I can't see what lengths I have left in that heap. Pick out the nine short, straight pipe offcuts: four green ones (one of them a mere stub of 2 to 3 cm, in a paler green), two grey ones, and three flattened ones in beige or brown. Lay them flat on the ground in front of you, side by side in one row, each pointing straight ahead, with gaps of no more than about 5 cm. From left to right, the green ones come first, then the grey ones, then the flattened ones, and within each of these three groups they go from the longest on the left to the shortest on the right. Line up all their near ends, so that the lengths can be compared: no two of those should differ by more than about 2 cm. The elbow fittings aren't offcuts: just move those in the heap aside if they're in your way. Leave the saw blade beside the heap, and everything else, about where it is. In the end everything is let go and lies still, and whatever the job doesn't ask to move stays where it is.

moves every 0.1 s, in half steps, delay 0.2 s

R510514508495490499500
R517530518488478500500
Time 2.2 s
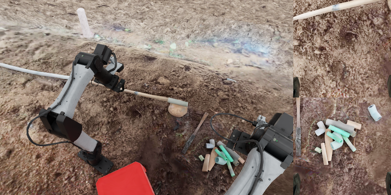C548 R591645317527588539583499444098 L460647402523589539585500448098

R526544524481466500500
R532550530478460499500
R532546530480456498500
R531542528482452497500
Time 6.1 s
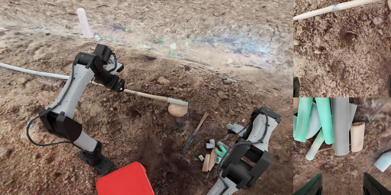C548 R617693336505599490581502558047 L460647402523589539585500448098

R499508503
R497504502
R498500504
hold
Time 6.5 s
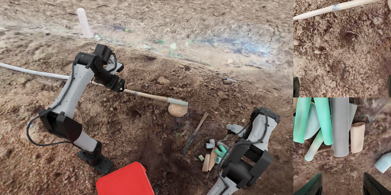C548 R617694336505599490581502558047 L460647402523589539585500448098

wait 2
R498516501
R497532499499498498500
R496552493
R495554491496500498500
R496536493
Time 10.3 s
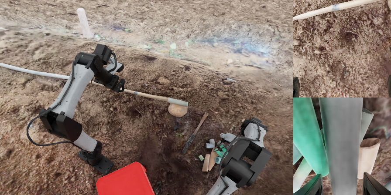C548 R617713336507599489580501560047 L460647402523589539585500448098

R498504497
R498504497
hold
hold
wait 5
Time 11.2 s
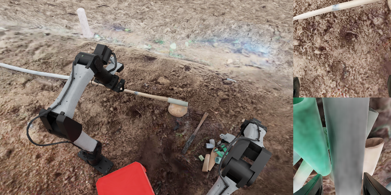C548 R616714335507599487580502560047 L460647402523589539585500448098

hold
R501498502501500502494
R501498502501500502494
R503498501503500501488
R504494502502500499488
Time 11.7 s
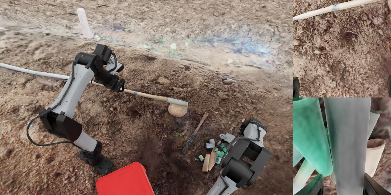C548 R616714335507599488580502560043 L460647402523589539585500448098

R503494501502500499488
R503494501501500497488
R503494501501500497488
R502494499500500500488
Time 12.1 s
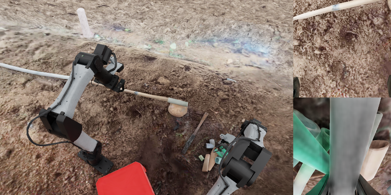C548 R616714335506599488580502559027 L460647402523589539585500448098

R502494499500500500488
R500494500500500500494
R503494501501500497494
R513466511501500497494
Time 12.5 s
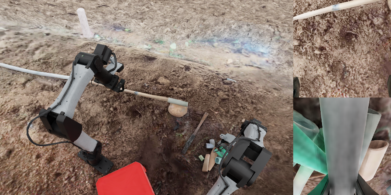C548 R616714335506599488580502559026 L460647402523589539585500448098

R520438518500500500504
R523406523
R526388524507500491500
R492386510508510490500
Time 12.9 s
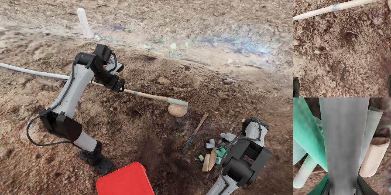C548 R617709336503599485580506559026 L460647402523589539585500448098

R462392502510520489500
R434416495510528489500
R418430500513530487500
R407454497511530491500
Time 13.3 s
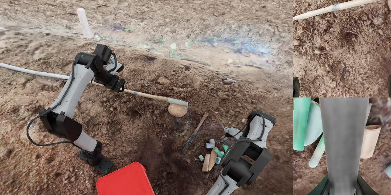C548 R614699335502599484583507555026 L460647402523589539585500448098

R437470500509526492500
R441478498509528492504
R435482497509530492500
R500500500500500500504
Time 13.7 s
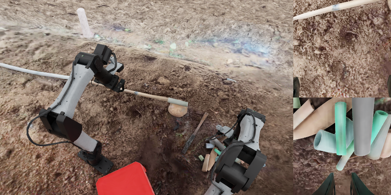C548 R600696333501599486590505544017 L460647402523589539585500448098

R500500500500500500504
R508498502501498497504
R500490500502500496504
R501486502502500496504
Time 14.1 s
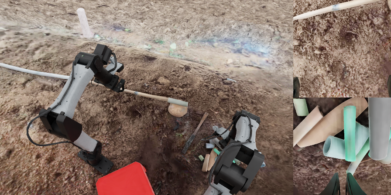C548 R597698332499599484591507541009 L460647402523589539585500448098

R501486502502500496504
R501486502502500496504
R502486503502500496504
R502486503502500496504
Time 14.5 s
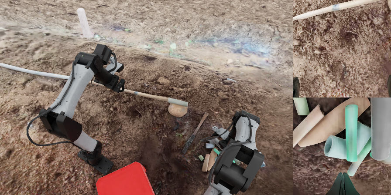C548 R597698332499599484591507541000 L460647402523589539585500448098

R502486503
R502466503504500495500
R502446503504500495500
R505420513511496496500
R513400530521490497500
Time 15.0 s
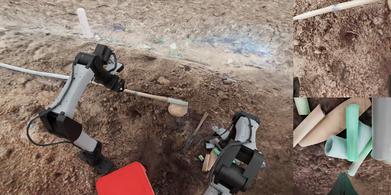C548 R596697331498598483591509541000 L460647402523589539585500448098

R518416550532482499514
R523438566541478503510
R524464574544474507531
R521478578543472509525
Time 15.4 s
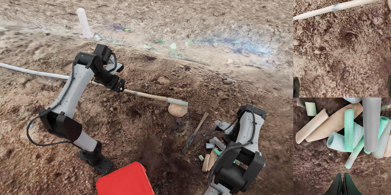C548 R597687336497600491589507545008 L460647402523589539585500448098

R513486557530476508513
R509492546521484504506
R510496543516490500505
R513498541515494498500
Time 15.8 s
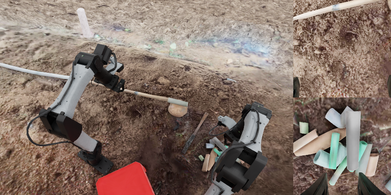C548 R600687345491599506583504556037 L460647402523589539585500448098

R510494532510496497500
R507492524509496495500
R508490521509498495500
R506494518509498495500
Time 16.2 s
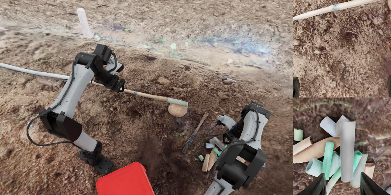C548 R601691348489599510582504558040 L460647402523589539585500448098

R504500514505498497500
R501500509
R496506505
R499508505
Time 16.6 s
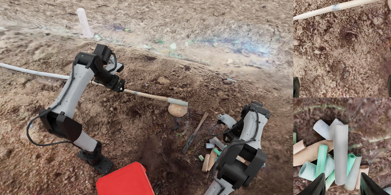C548 R602691351491599513581500558040 L460647402523589539585500448098

R498504504
R498498504
R498496504
R498496504
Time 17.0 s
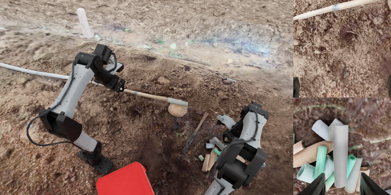C548 R602693351490599512581501558040 L460647402523589539585500448098

R497496502
R497496502
R498494501
R498494504
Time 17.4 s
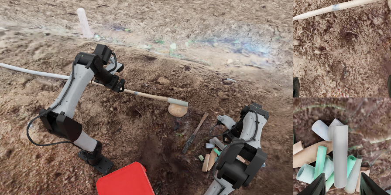C548 R602693351490599512581501558040 L460647402523589539585500448098

R498494504
R498494504
R498494504
R498494504
R498494504
R499494503
R499494503
R500494500
R501494502
R499494503
R499494503
R501494502
R501494502
R501494502
R501494502
R501494502
R501494502
R497510507498500497500
R491526512496502493500
R485550514489504490500
R482566506481508492500
R490556499483510494500
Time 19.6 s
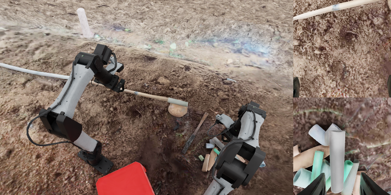C548 R600695354493599514580497560040 L460647402523589539585500448098

R497558495486510497500
R502554492489508497500
R499550491490506499500
R497542490490506499500
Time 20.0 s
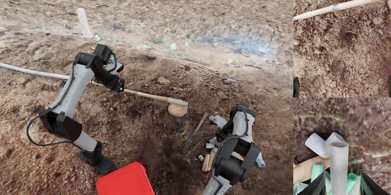C548 R599702356496599510581497559040 L460647402523589539585500448098

R497538490493506500500
R499534491493504500500
R500534488493504500500
R501534490493504500500
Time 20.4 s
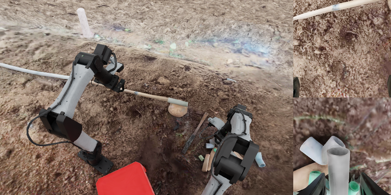C548 R598706356496600509581498558040 L460647402523589539585500448098

R500532488491504501500
R498532489491504501500
R499532491493504500500
R499528491493504500500
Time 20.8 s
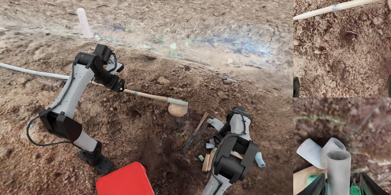C548 R598709356496600509581498558040 L460647402523589539585500448098

R500524488493504500500
R500520488493504500500
R500518488493504500500
R500518488493504500500
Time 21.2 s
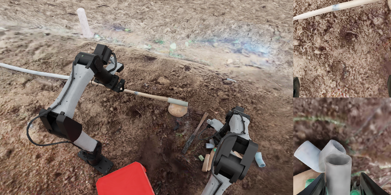C548 R598710357497600509581498558040 L460647402523589539585500448098

R500518488493504500500
R500518488493504500500
R500518488493504500500
R500516488493504500500
R500514493496502500500
R501510495
R501506497
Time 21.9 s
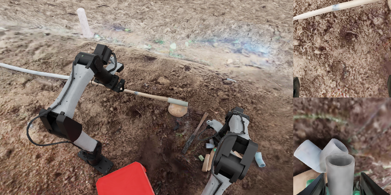C548 R598712356497600507582499557040 L460647402523589539585500448098

R500506496
R501504497
R501504497
R501504497
R501504497
R501504497
R501504497
R501504497
R501504497
R501504497
R501502497
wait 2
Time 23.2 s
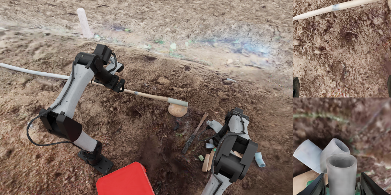C548 R598712355496600507582499557040 L460647402523589539585500448098

hold
R502500499498502501494
R502500499498502501494
R503500501500502500488
R504496502502500499488
R503494501500500500488
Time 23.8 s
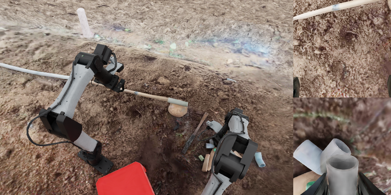C548 R598713355496600506582500557033 L460647402523589539585500448098

R503494501500500500488
R503494501502500499494
R504494502502500499494
R510468513500500500494
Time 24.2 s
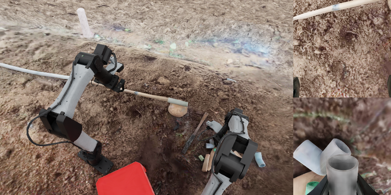C548 R598713355496600506582500557027 L460647402523589539585500448098

R517440525500500500504
R520410530
R517392529510500494500
R483398510508516493500
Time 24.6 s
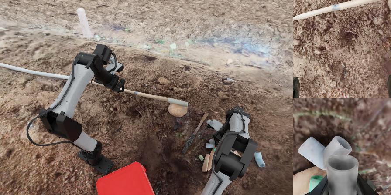C548 R598707356494600503582503557027 L460647402523589539585500448098

R452406498506532494500
R427426490506540494500
R416440485508544493500
R430458481506540494500
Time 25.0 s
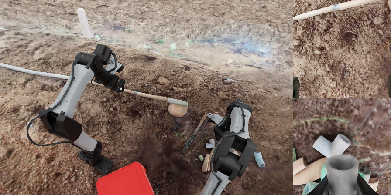C548 R594699356495600501586504551027 L460647402523589539585500448098

R436476482504542495500
R433484482504546495500
R443482483504540495500
R438478486504542495500
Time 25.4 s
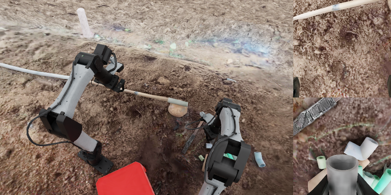C548 R579697353497600500595503532027 L460647402523589539585500448098

R435478488506546494500
R448478491507540496500
R444478492507542496500
R441480491507548496500
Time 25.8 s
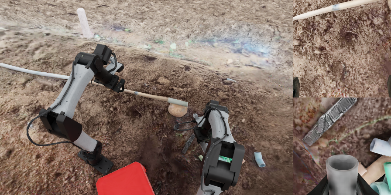C548 R569698350498600498599503517027 L460647402523589539585500448098

R452478494507538496500
R448478494507542496500
R441480491507546496500
R449480493507538496500
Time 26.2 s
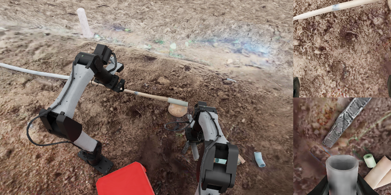C548 R558699348499600497600501496027 L460647402523589539585500448098

R446482495508540498500
R440486494507544496500
R448484494507538496500
R445492493508540498500
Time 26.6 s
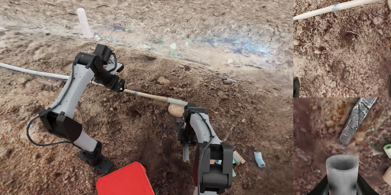C548 R549700347500600495598499481027 L460647402523589539585500448098

R443498494510544497500
R449498493508538498500
R455510494506538499500
R464520498506538499500
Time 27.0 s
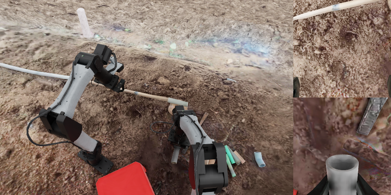C548 R537704344501600494593497463027 L460647402523589539585500448098

R472516496506530499500
R484522496503522498500
R495526499502514499500
R498526501502510499500
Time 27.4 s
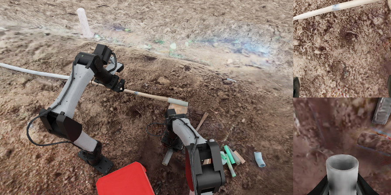C548 R532708344501600496587497451027 L460647402523589539585500448098

R500520500500506500500
R500516500
R498514501
R498514501
